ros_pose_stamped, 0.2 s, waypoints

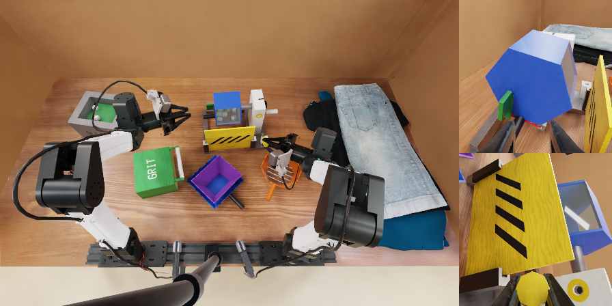R 338 -177 136, 49 85 -20, 46 -6 89, 17. L 427 97 184, 39 -91 -14, -92 -40 2, 25. Camera -48 -50 805, 46 0 -89, 0 -100 0
right_pose: {position: {x: 0.3382, y: -0.1769, z: 0.1359}, orientation: {x: 0.359, y: 0.687, z: 0.632, w: 0.026}}
right_gripper: {position: 0.0165}
left_pose: {position: {x: 0.4272, y: 0.0971, z: 0.1844}, orientation: {x: 0.634, y: -0.410, z: 0.545, w: 0.365}}
left_gripper: {position: 0.0254}

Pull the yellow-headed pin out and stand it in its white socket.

right_pose: {position: {x: 0.3364, y: -0.1852, z: 0.1567}, orientation: {x: 0.379, y: 0.696, z: 0.610, w: 0.021}}
right_gripper: {position: 0.0000}
left_pose: {position: {x: 0.4273, y: 0.0971, z: 0.1843}, orientation: {x: 0.635, y: -0.409, z: 0.544, w: 0.366}}
left_gripper: {position: 0.0261}
